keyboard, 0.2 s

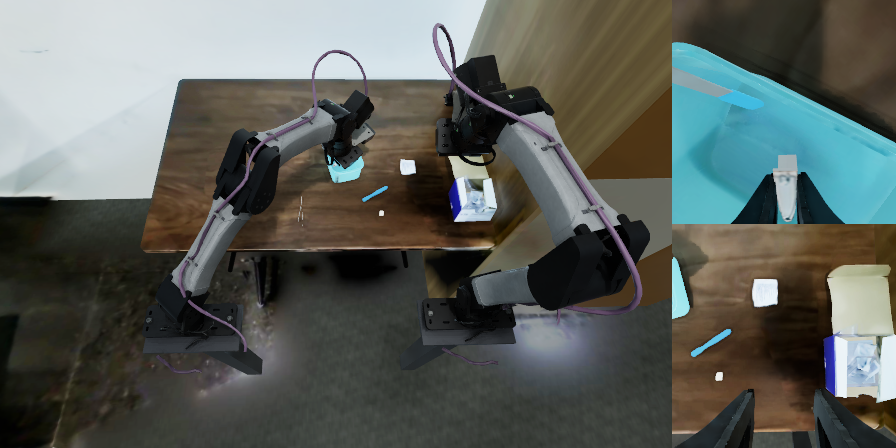R 247 613 509, 0 88 47, 100 0 0, 30. L 24 825 641, 6 94 33, 66 21 -72, 9. Camera 867, 1 89 46, 100 -1 0

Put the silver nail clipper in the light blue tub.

L> x5
